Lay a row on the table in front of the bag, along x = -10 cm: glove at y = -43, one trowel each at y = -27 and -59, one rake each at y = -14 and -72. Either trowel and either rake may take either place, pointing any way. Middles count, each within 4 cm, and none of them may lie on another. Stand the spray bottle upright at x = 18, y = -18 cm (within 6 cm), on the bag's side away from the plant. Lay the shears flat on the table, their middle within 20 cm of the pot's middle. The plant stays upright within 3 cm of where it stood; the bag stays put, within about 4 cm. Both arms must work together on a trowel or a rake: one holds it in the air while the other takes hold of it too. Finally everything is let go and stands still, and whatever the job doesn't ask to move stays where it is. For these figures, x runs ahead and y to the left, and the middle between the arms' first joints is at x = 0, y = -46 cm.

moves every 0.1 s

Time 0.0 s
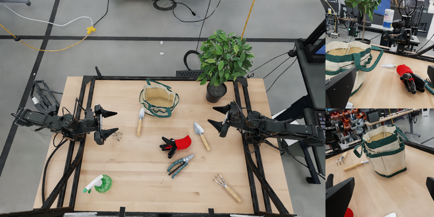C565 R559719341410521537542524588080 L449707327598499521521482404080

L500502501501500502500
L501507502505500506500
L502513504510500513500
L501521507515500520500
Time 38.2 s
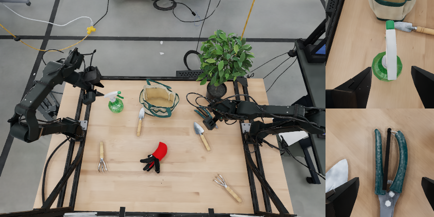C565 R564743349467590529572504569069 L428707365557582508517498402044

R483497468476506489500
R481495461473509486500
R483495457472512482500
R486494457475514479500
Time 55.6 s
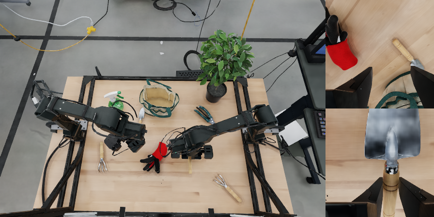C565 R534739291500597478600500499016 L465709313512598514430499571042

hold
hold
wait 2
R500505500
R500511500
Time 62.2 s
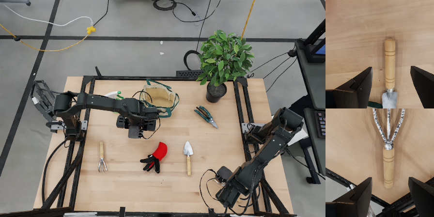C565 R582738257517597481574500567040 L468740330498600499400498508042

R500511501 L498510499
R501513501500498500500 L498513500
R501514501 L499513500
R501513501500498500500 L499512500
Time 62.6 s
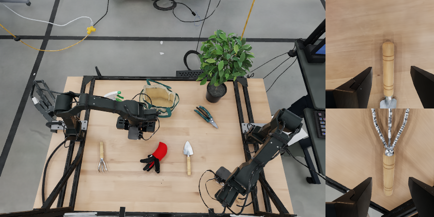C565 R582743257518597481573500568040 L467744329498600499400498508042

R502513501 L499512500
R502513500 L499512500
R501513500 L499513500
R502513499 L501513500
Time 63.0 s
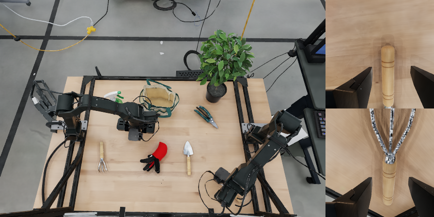C565 R582748257518597481572500569040 L467749329498600499400498508042

R502513499 L500513500
R503511499 L500511500
R502509499 L500509500
R501507499 L500507500
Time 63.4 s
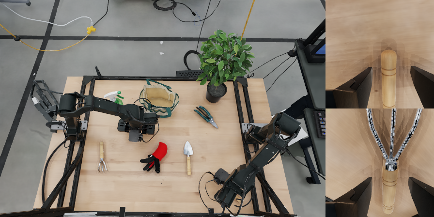C565 R583752257518597481572500569040 L466753329498600499400498508042

R501507499 L500506501
R501504499500500500460 L500504501500499500460
R501502500500500500460 L501501500500499500460
R500500500500500500473 L501500500500500500471
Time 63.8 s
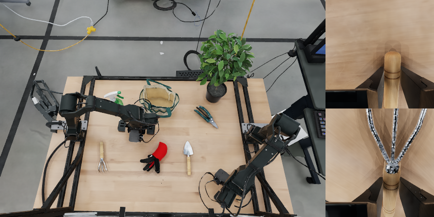C565 R583753256518597481572500569016 L467755329498600499400498508016

R500501501501500500485 L500500500500500500485
R500500500500500500485 L500500500500500500485
R500500500500500500485 L501500500500500500485
R501497501 L498496500
R500492500 L494492500
R500489500 L492489501
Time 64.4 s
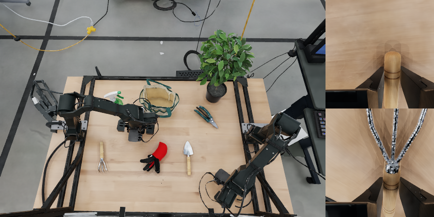C565 R583751256518597481572501569016 L465753329498600499400499508016

R499489500 L491490501
R500490500 L492490501
R499490500 L492490500
R499489500 L492490500
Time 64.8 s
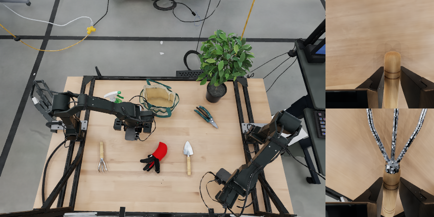C565 R583747256518597481572500569016 L462749330498600499400498508016

R499489500 L493490500
R500493500 L495494500
R500498499 L498498500
hold
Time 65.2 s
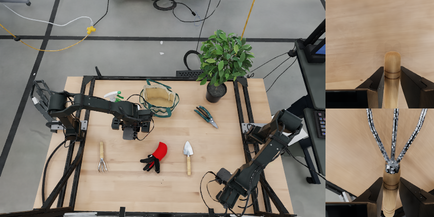C565 R583745256518597481572500569016 L460747330498600499400498508016

hold
hold
R496499505500503500490
R485500517500511500490
R475500534500521500490
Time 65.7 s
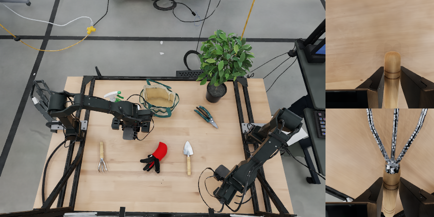C565 R580745261516597479579500562016 L460747330498600499400498508016

R470501548500530500490
R471501556500535500490
R476502559500535500490
R483503555500533500490
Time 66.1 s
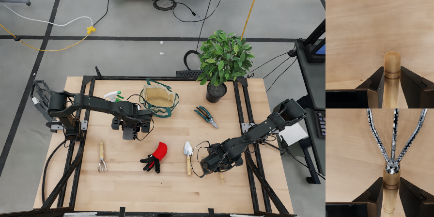C565 R569745282505597474598500520016 L460747330498600499400498508016

R490503544500527500490
R497503527500517500490
R499501510500506500490
R500500502
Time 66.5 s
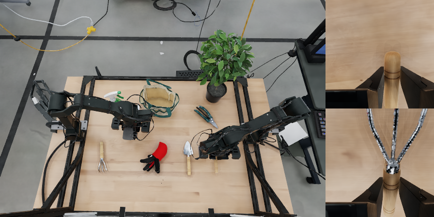C565 R567746292499597474600500499016 L460747330498600499400498508016

hold
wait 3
L501500495
L503500479500501500490
L504500459500503499490
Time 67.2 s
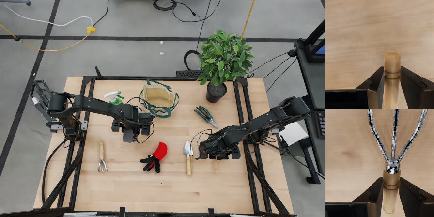C565 R567746292499597474600500499016 L461747324498600499400498509016

L501501441500504500490
L495501431500505500490
L488501426500506500490
L481501429500505500490
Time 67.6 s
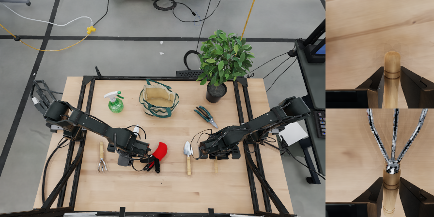C565 R567746292499597474600500499016 L458747297498600500401498517016

L477501437500504500490
L478501452500504500490
L486501471
L494500488
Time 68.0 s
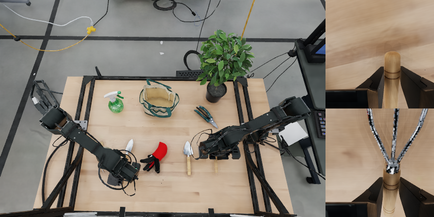C565 R567746292499597474600500499016 L451748281498600500402498521016

L499500498
hold
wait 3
R500505500 L500505500
R500510500 L500509500
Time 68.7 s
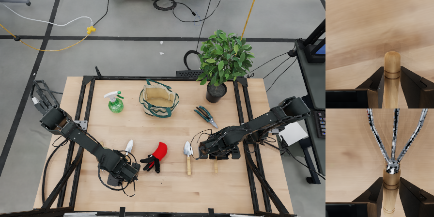C565 R567747292499597474600501499016 L451749280498600500402498521016

R500512500 L500512500
R500512500 L500512500
R501510501 L500509500
R500507500 L500507500
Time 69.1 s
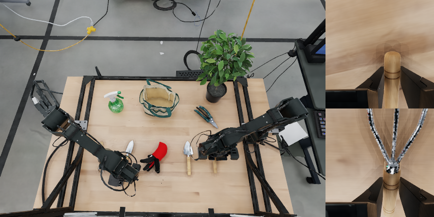C565 R567751292499597474600501499016 L451753280498600500402498521016

R500506500 L499506500
R500506500 L499506500
R501505501500500500525 L500504500500500500525
R501502500500500500525 L500502500500500500525
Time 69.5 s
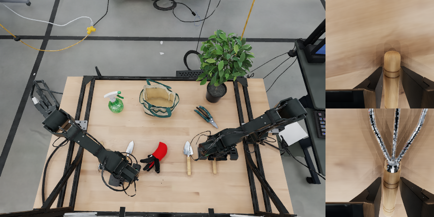C565 R567753292499597474600501499027 L451754280499600500402499521027

R501501500500500500520 L500500500501500500521
L500500500500500500505
hold
hold
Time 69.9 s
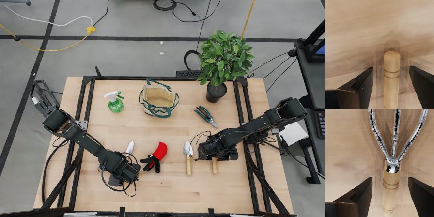C565 R567753292499597474600501499039 L451754280498600500402498521040

hold
R500494502 L500494500
R500488503 L500489500
R499486503 L501487499500500500505
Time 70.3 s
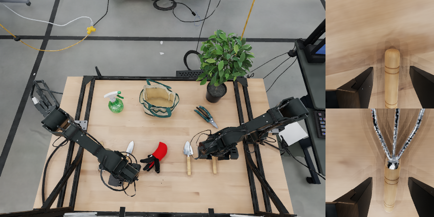C565 R567750293499597474600501499039 L451752280499600500402499521041

R500487504 L500488500501500500505
R499486503500500500516 L500488500500500500515
R500486503500500500516 L500487501500500500513
R500486503500500500522 L500487501500500500519
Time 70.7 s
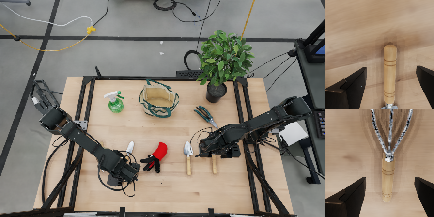C565 R567745294499597474600501499056 L451747280499600500402498521058

R499486503500500500514 L500487500500500500513
R499486501500500500520 L500488500500500500520
R500486500500500500514 L500488500500500500514
R500491500500500500508 L500492501500500500508
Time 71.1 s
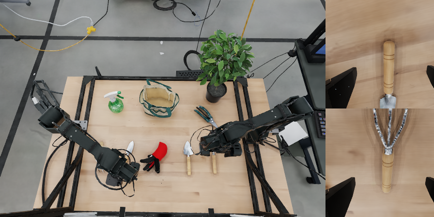C565 R567740294499597474600500499079 L451742280498600500402498521079

R500497500 L500497501
hold
hold
hold
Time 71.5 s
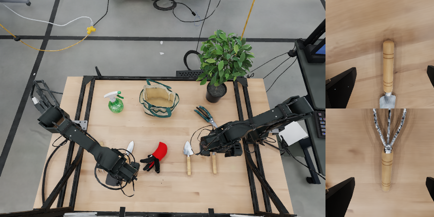C565 R567739294499597474600500499079 L451742280498600500402498521079

hold
hold
hold
hold
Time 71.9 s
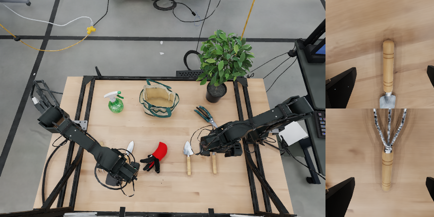C565 R567739294499597474600501499079 L451742280498600500402498521079

hold
hold
hold
hold
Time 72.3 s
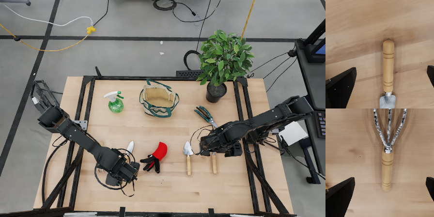C565 R567739294499597474600500499079 L451742280498600500402498521079

done
